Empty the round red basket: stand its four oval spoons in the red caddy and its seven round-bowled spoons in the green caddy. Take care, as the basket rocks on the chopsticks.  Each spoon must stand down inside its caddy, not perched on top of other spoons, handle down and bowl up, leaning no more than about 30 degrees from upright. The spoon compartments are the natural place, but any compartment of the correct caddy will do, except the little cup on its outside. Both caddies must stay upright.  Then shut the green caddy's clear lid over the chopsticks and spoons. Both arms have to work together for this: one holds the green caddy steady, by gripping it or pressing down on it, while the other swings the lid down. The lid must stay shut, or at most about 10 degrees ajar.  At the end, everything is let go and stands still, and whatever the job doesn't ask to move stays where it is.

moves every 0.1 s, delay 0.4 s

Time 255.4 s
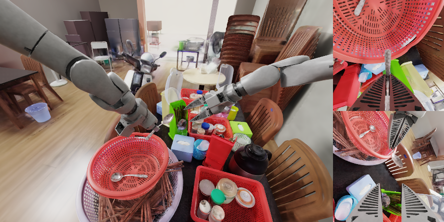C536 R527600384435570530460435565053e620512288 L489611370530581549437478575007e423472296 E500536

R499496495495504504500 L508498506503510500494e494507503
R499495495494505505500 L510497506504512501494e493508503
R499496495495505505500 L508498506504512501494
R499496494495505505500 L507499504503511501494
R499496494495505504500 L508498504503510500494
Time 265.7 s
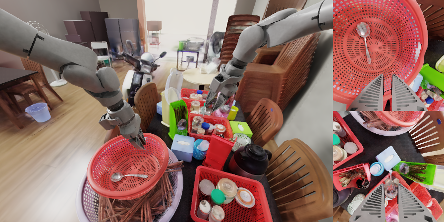C536 R555595392483596522440472575035e605494298 L472622351526596512506486599021e415477296 E500536

R512501500501498494490 L493507493497499503500
R514501501501497491490 L492508492497499503500
R515501501501497490490 L491509490496499504500
R515501500501497490490 L490510489496499504500
R515501499501496490490 L491510490496499504500
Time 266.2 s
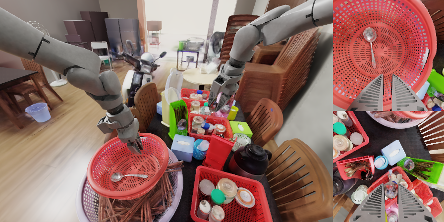C536 R560595393494597523432479571035e602492299 L469626347521597507505491599021e417478298 E500536

R514501498501496490490 L491511490495498505500
R515502498501496490490 L491511491495498505500
R514501498501497490490 L492510491496499504500
R514501495501497492490 L493509492497499504500
R515502492501498493490 L493510492496499504500
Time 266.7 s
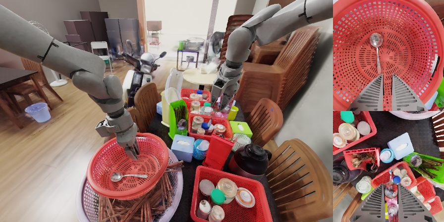C536 R565595393506597525425488566035e598489300 L465630343515599502504497600021e420479300 E500536

R515502491501498494490 L493510493496499504500
R513502493501498494490 L494509493496499504500
R510501496501499496490 L496506495498499503500
R506501495 L497505496498499502500
R505502493 L498504498
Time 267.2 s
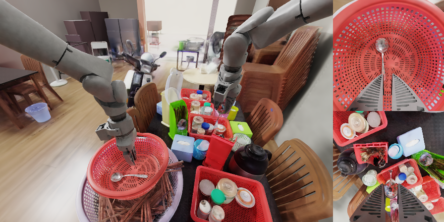C536 R570597390517595527421497561035e596485299 L461635339508600496503504600021e424481304 E500536

R504502493 L498503498498499502500
R504501494e509502496 L498503497
R504501494e509503496 L498503498
R504502493 L498503498499499501500
R504502494 L498503498
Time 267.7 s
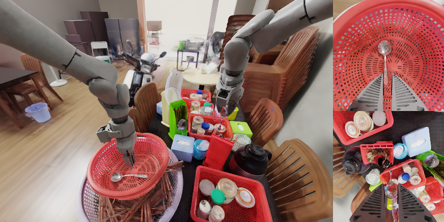C536 R572598386521594528420500560035e597483297 L460637338505600493502507600021e427483306 E500536

R505501496 L498502498499499502500
R505501496 L499502499
R504501497 L499502500
R504501497 L498502499
R504501498e507504498 L498501499499500501500
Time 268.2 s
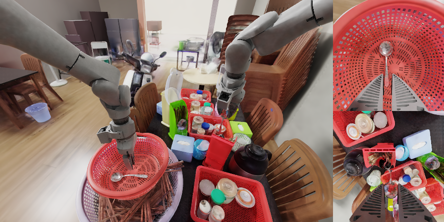C536 R572598383520594528420500560035e599483295 L459638337503600491501509600021e429484307 E500536

R504501498e507505498 L498501499
R504502497 L499501499
R504502497 L499501500
R504501498 L499501500
R504501498 L499501500499499501500
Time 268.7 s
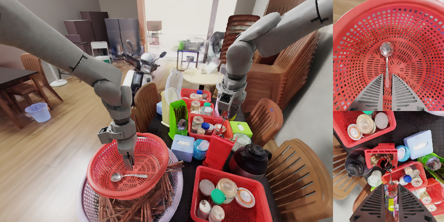C536 R572599381521594528420500560035e600483294 L459639336502599490501510599021e430484308 E500536

R504500498 L499501499
R505500498 L499502499
R505501498 L500502498
R505501499 L500502499
R504501499 L499501499
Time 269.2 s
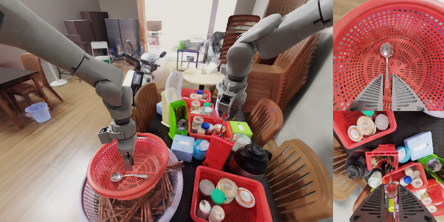C536 R572599379520594528420500560035e601483294 L459639336501599489500511599021e430485309 E500536

R504501499e506504498
R504501499e506505498 L499501499499500501500
R504501498
R504501499
R503501500
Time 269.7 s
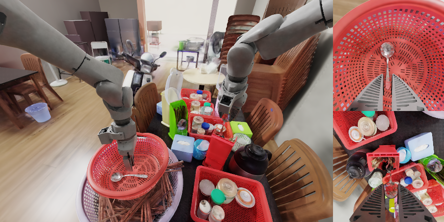C536 R572599378521594528420500560035e602483293 L459640336501599489500511599021e431485309 E500536

R503500500
R503500500
R502501500
hold
hold
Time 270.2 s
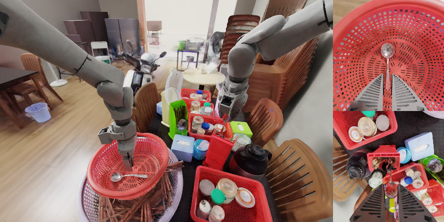C536 R572600378521594528420500560035e603484293 L458640336500599488500512599021e431485309 E500536

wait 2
R501503498500499502490 L500506500
R502506496499499505490 L500512499
R502508494499499506490 L500516499
R501508495499499507490 L501516498
R500508494499499507490 L501516499
R501507494499499507490 L501516499
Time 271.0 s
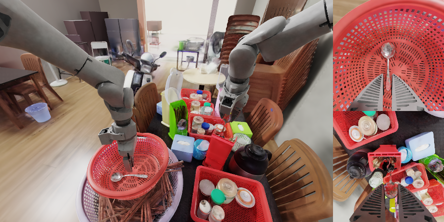C536 R573601377520594528420499560035e605485292 L458641335500599488500512599021e432486310 E500536

R501504497500499504490e514512493 L502511500
R501507501499499503490e510515499 L501507500
R501513502497500503490 L501506501
R503516503496500503490 L501507501
R502515503496500503490 L501507501
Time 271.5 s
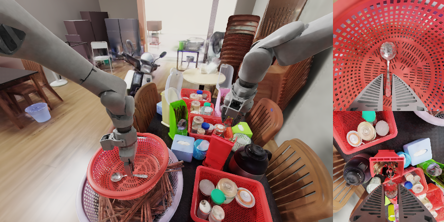C536 R574604375509596527419492558035e611489289 L458649334499599487499513599021e432491313 E500536

R501515504496500503490 L501507501
R500515504496499504490 L501507501
R499515503496499504490 L501507501
R499512502497500503490 L501506502
R498513501497500502490 L501503502
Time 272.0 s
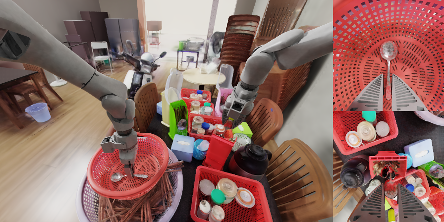C536 R576610376506597522419492559035e613495290 L458651334500599487499513599021e433493314 E500536

R497514501 L501501503
R497516501497500500490 L501501503
R498515502 L501501503
R499516500497500500490 L501501502
R499516500497499501490
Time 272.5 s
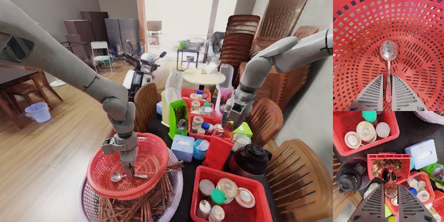C536 R578617378502599517419492559035e612500295 L458654333500599487499513599021e433495314 E500536

R498516501497499501490
R497510500
R496510500498500500490 L499500500500500500479
R496512501 L499500500500500500479
R498516500498500499490 L500500500500500500494
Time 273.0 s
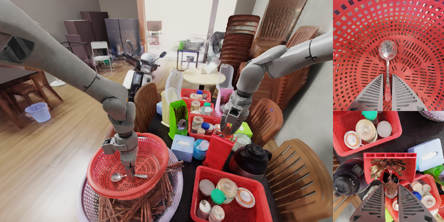C536 R579625379503599513419495558035e609504299 L459654334500599488500512599021e433495314 E500536

R498516500 L500500500500500500494
R498515500498500499490 L500500500500500500494
R499515501498500499490
R498516500497500499490
R498513499
